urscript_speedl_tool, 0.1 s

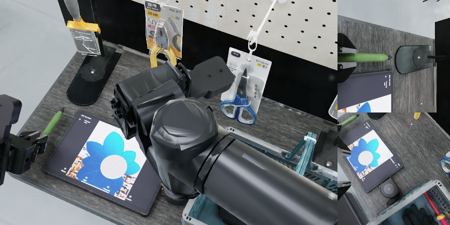R -36 700 394, -7 98 21, 49 21 -84, 38. L -282 899 506, 30 68 67, 91 0 -41, 14. Camera 943, 0 84 54, 100 0 0

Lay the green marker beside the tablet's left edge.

speedl(in_tool([0.000, 0.000, 0.000, 0.00, 0.00, 0.00]), a=5) # right
rq_move(161) # right
speedl(in_tool([-0.032, -0.003, 0.024, 0.00, 0.00, 0.00]), a=5) # left
rq_move(255) # left
